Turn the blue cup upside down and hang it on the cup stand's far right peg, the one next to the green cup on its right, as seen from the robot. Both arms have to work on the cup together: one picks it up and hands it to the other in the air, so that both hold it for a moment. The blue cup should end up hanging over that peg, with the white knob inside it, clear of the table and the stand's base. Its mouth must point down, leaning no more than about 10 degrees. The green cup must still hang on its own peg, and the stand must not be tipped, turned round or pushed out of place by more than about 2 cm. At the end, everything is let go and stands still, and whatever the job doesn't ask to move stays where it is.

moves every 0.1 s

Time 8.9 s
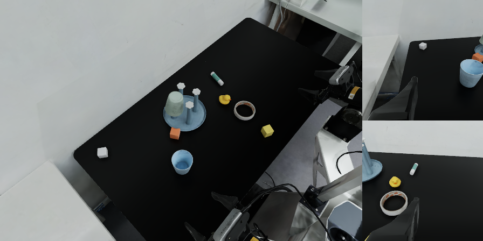C559 R616670396438537569572493569101 L512666285430531564569508572100

L499496500500499497500
L497492500500498494500
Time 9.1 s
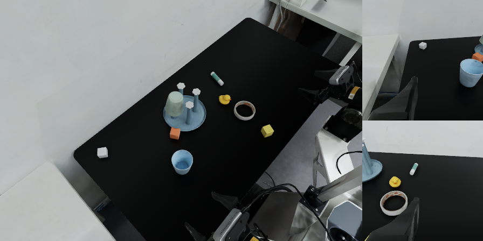C559 R616670396438537569572493569101 L512666285430532564569507572100

L493491502499495488500
L490491502498493483500
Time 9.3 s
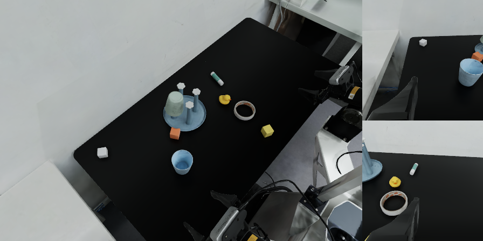C559 R616670396438537569572493569101 L511665285431538561567503574100

L488498504496492480500
L488504505495492479500
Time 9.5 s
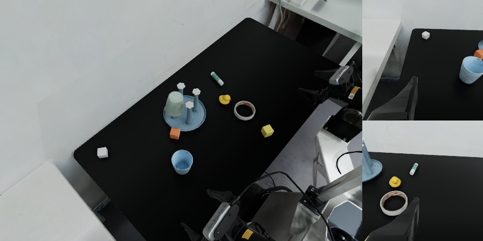C559 R616670396438537569572493569101 L509664285432547557564499577100

L490511508494493478500
L492514511493494478500
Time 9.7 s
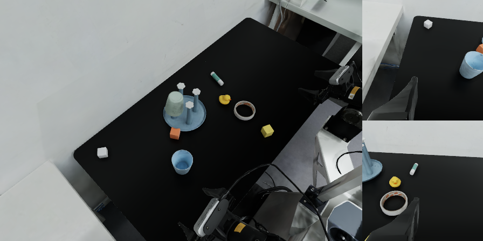C559 R616670396438537569572493569101 L507667286437558552560494580100

L495517517491496478500
L497519521489498479500
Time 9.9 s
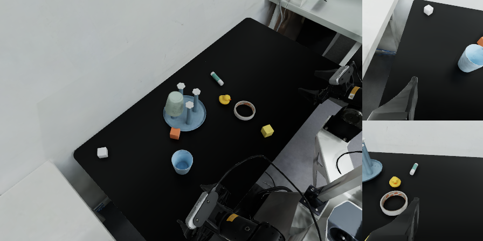C559 R616670396438537569572493569101 L507670289444568548557490581100

L498521527488499481500
L499522531487500482500
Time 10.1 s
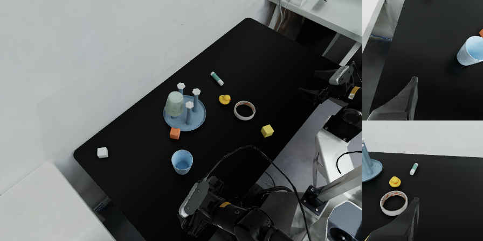C559 R616670396438537569572493569101 L507673293453577542556489582100

L500521536487500484500
L500520538488500487500
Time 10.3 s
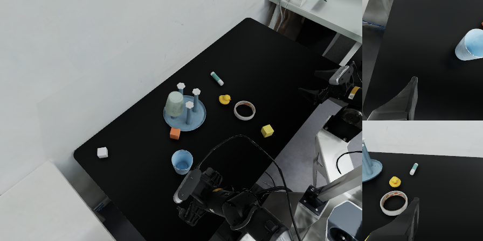C559 R616670396438537569572493569101 L507677299461585536556491583100

L500518536489499489500
L501518536490499492500
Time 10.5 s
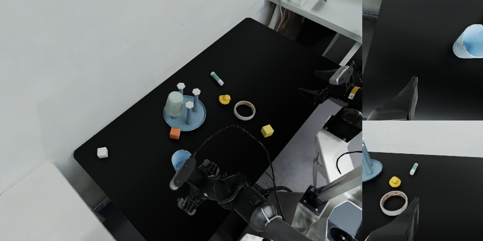C559 R616670396438537569572493569101 L507681305466589530555492583100

L502516538492499494500
L503517539492499495500
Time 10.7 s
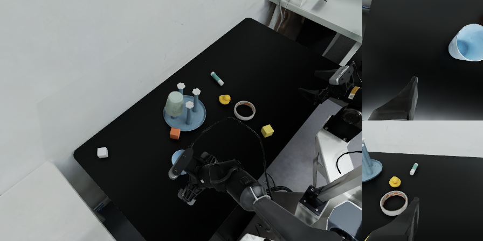C559 R616670396438537569572493569101 L507683310469591527554494584100

L501516537493498497500
L500514532495497498500
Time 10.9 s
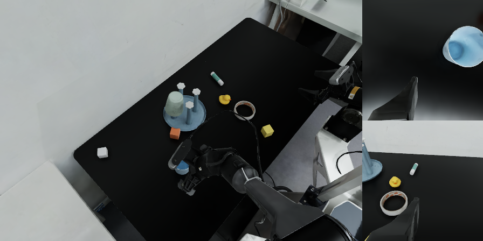C559 R616670396438537569572493569101 L507686317471593523554496584100

L499512526496496499500
L499510521496497500500
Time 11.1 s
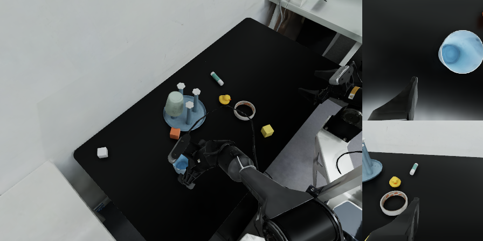C559 R616670396438537569572493569101 L507688322471594520551497586100

L499509517497498500500
L499506512497498500500
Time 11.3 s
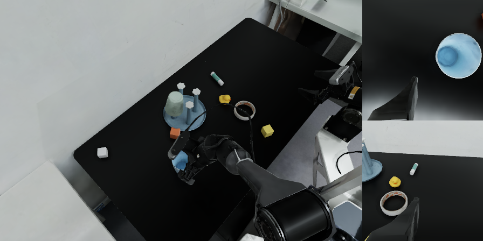C559 R616670396438537569572493569101 L507689324471594519550498586100

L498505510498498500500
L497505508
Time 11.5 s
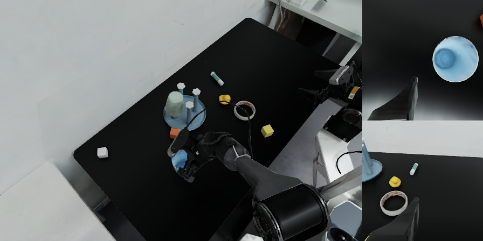C559 R616670396438537569572493569101 L506690327471594519549498587100

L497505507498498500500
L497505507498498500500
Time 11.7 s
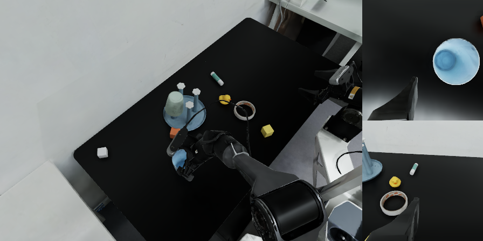C559 R616670396438537569572493569101 L506691328471594518548498588100

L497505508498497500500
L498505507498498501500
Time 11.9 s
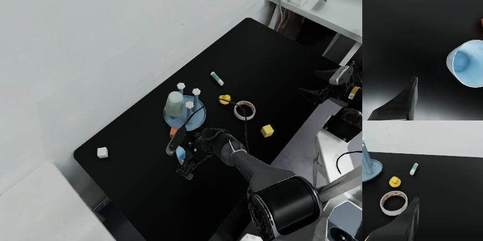C559 R616670396438537569572493569101 L505692329471594517547499588100

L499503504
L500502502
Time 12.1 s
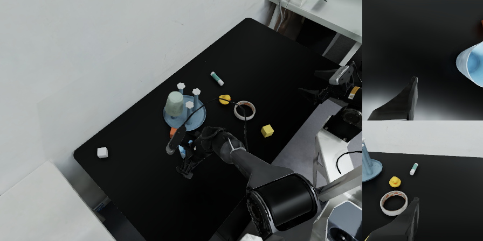C559 R616670396438537569572493569101 L505692330470594516546499589100

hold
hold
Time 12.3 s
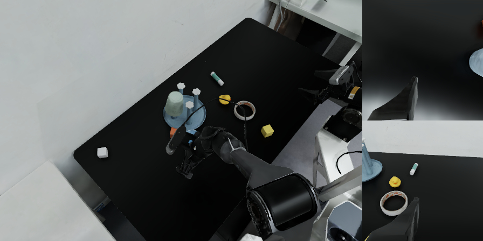C559 R616670396438537569572493569101 L505692330470594516546499589100

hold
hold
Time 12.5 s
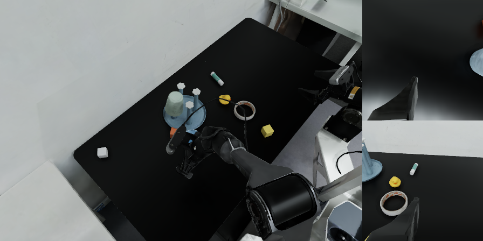C559 R616670396438537569572493569101 L505692330470594516546500589100

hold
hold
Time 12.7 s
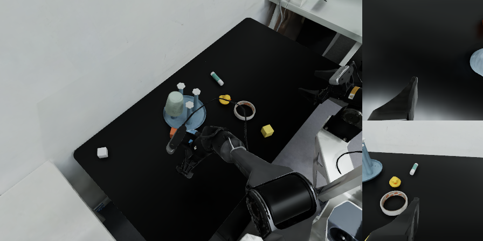C559 R616670396438537569572493569101 L505692330470594516546500589100

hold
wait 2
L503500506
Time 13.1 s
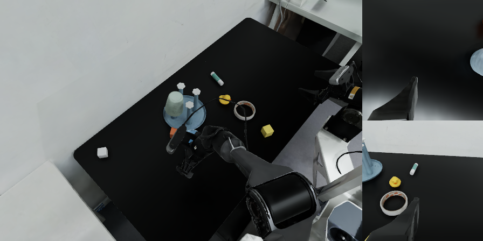C559 R616670396438537569572493569101 L505692330470594515546500589100

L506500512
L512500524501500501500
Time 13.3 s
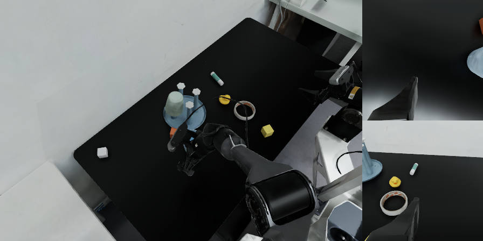C559 R616670396438537569572493569101 L506692333470594515546500589100

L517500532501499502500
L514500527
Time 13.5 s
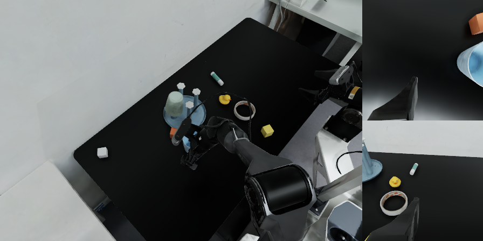C559 R616670396438537569572493569101 L509692338469594516547500589100

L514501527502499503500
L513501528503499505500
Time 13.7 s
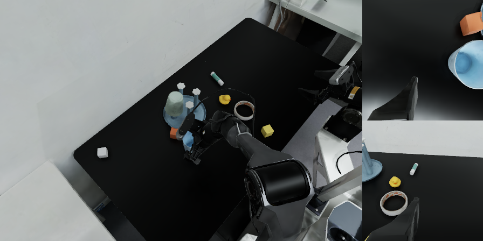C559 R616670396438537569572493569101 L512693343467593517546500589100

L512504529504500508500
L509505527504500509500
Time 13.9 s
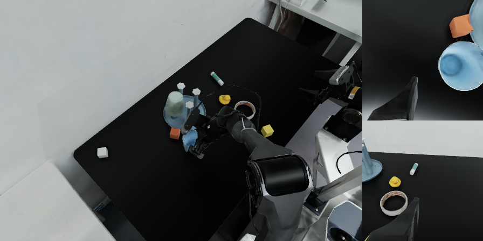C559 R616670396438537569572493569101 L514694348463591519547501588100

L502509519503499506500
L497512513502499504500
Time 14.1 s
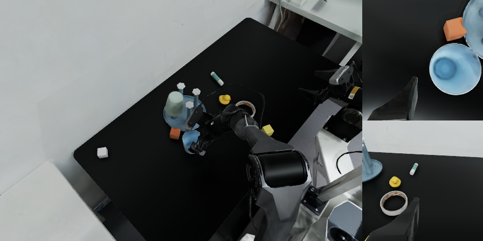C559 R616670396438537569572493569101 L515695350460589520547501589100

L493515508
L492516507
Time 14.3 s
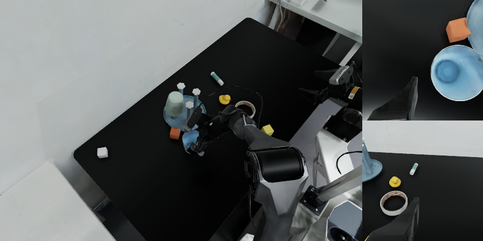C559 R616670396438537569572493569101 L513697351458589518545503589100

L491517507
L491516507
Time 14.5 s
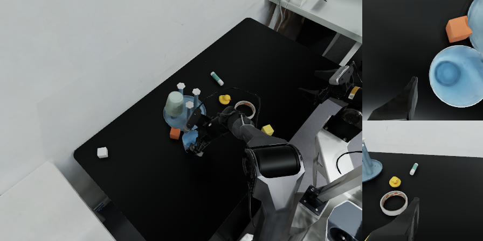C559 R616670396438537569572493569101 L513701352458589519546503589100

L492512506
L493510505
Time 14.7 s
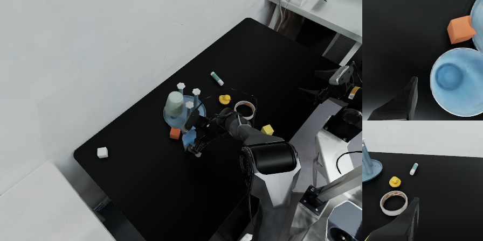C559 R616670396438537569572493569101 L511704352458589518546503589100

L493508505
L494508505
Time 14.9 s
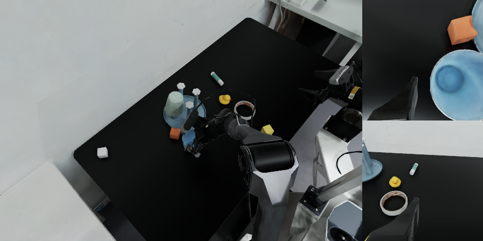C559 R616670396438537569572493569101 L511705353458589519546503589100

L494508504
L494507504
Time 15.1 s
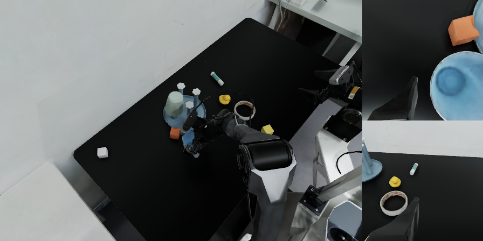C559 R616670396438537569572493569101 L510707353458589519546503589100

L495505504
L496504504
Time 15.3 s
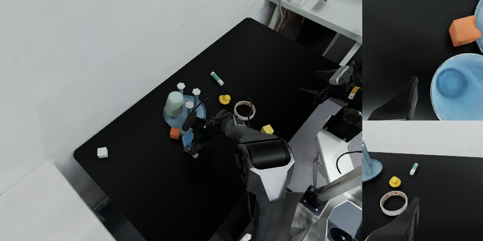C559 R616670396438537569572493569101 L509708354458589519546503589100

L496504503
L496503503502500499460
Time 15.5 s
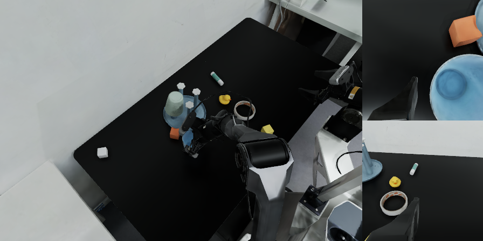C559 R616670396438537569572493569101 L509708354458589519546503589093

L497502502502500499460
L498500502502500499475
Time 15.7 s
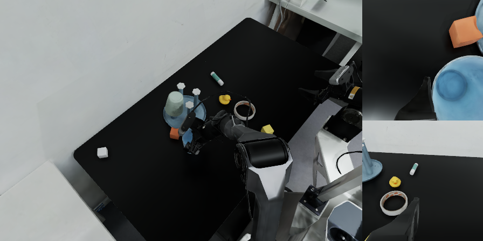C559 R616670396438537569572493569101 L509709354458589519546502589071

L498500501501500499489
L498500501501500499490
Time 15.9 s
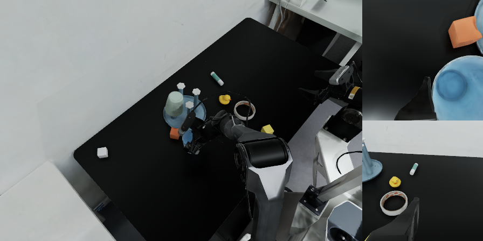C559 R616670396438537569572493569101 L509709354458589520546502589071

L498500501501500500490
hold
hold
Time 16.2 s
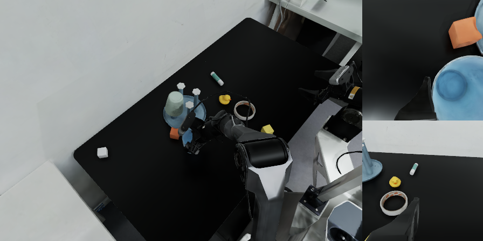C559 R616670396438537569572493569101 L509709354458589520546502589071

hold
hold
L499491501501499499490
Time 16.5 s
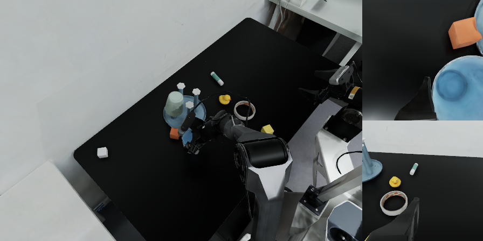C559 R616670396438537569572493569101 L509709354458589520546502589071

L499483501
R499499499497500500500 L504470499503495493490
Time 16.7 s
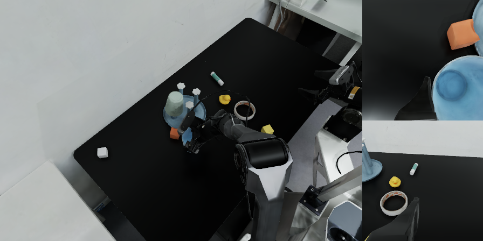C559 R616670396438537569572493569101 L509707355459589521546500589071

R498499497494500501500 L509460497505492487490
R494499494486500501500 L515462495507490482490
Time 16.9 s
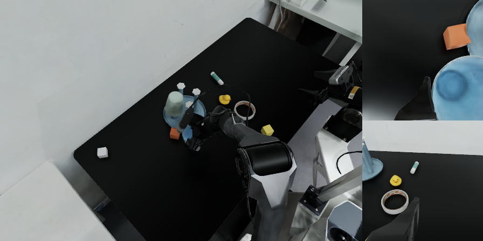C559 R616671396438540567572496569101 L510700355465591522541494591071

R491499491480500501500 L519468495508490480490
R489499490477500500500 L522473498509491480490
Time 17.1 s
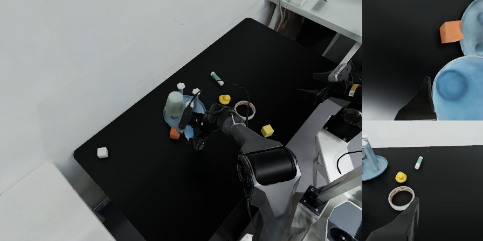C559 R614671394438548562572504569101 L513696354473593524534486593071

R488501489475501500500 L523475501510492480490
R486502489475501499500 L522475504511493480490
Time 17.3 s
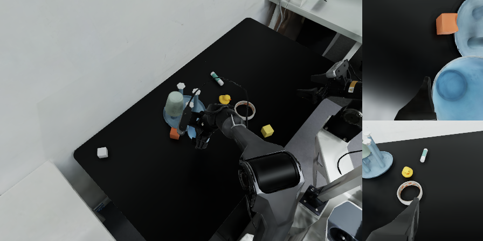C559 R612672392438556555572513568101 L516692354482594528528478593071

R485502490475501499500 L522475505512493481490
R482500490475501499500 L520473507513493481490
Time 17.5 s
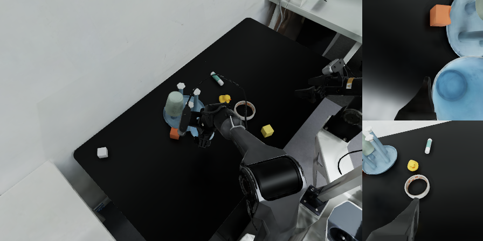C559 R611672391439562549573520566101 L518689355488594532523471593071

R481498490475501500500 L519472509514493482490
R477496489475501500500 L517470510515493483490
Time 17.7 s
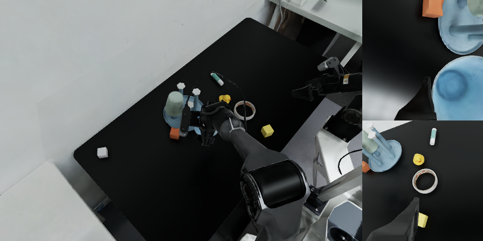C559 R607672389439570537573531560101 L522684357498592540513461591071

R474494490475500500500 L515469511516492483490
R469491490475500501500 L511467513517492484490
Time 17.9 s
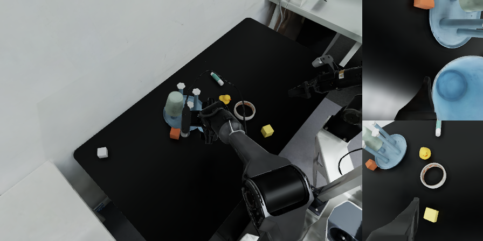C559 R603671387440575527574539555101 L524679359504588547505453588071

R465489490475499502500 L509465514518491485490
R461486490477498503500 L505464513518491486490
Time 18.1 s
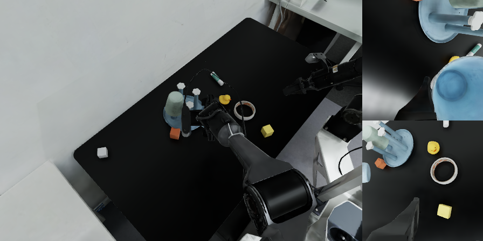C559 R599670386439577519574545550101 L525676361508584553498447585071

R459484491478497503500 L503464512517491487490
R468486493484498503500 L501472509513493491490
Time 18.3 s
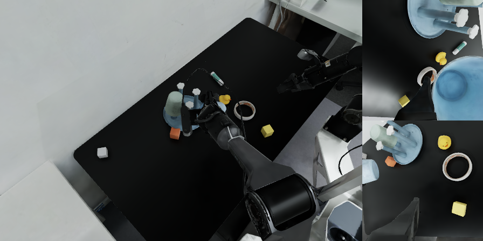C559 R591667385438578507572554543101 L526669363512577562488439578071

R468485494485498504500 L500474508512493492490
R465484494484497504500 L498473507512493493490
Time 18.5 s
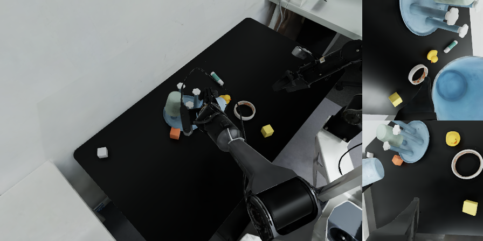C559 R586665384436577500571559539101 L526666365512573567483435574071

R463482494484497504500 L497473506512493493490
R462481494485497505500 L495471506513492493490
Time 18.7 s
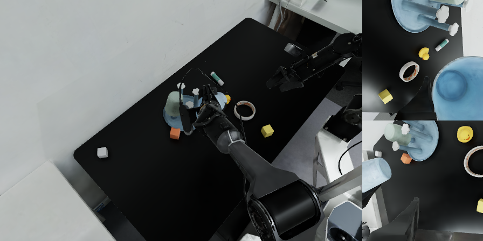C559 R580663384435576492570563533101 L525662366512569572477432569071

R461480494486497506500 L494472505513492493490
R459479494485497506500 L493471505513492493490
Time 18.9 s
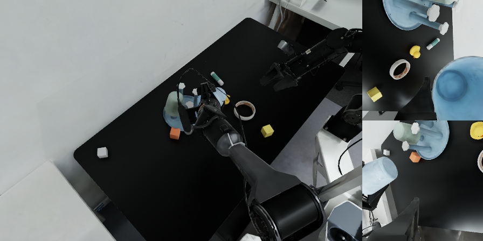C559 R573660384433573487567568529101 L524658367512564576471429564071

R471484496489498505500 L495478503509494495490
R471483495489498505500 L494478502509494495490
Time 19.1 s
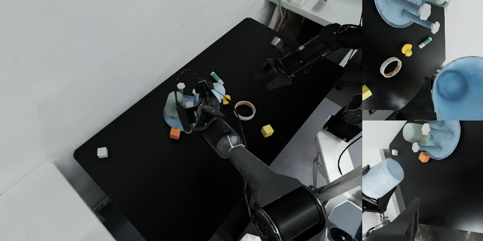C559 R568658384430570482565572525101 L523655368511560580467427559071

R468481494489497506500 L492477501510493494490
R462477495487496507500 L490473501512491494490
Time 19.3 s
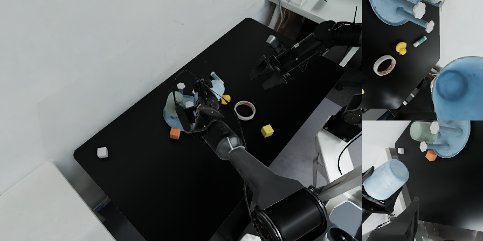C559 R563655383429566477563575521101 L522652368510555583462425555071

R472483496490497505500 L492478501509493496490
R472482495490497506500 L491478500509493496490
